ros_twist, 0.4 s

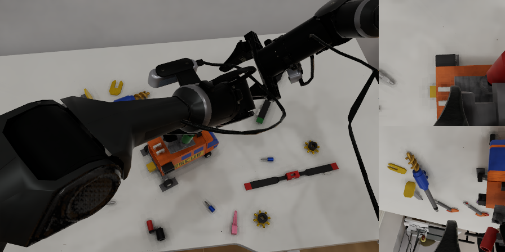R 433 -113 175, 3 73 -68, -97 -15 -21, 68. L 364 7 151, 38 31 -87, 37 -91 -17, 57. Camera 19 24 718, 51 -6 -86, -11 -99 0

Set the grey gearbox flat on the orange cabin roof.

right_twist: {linear: {x: 0.000, y: 0.000, z: 0.000}, angular: {x: 0.00, y: 0.00, z: 0.00}}
right_gripper: {position: 0.067}
left_twist: {linear: {x: 0.008, y: -0.014, z: -0.026}, angular: {x: 0.02, y: 0.00, z: 0.00}}
left_gripper: {position: 0.046}
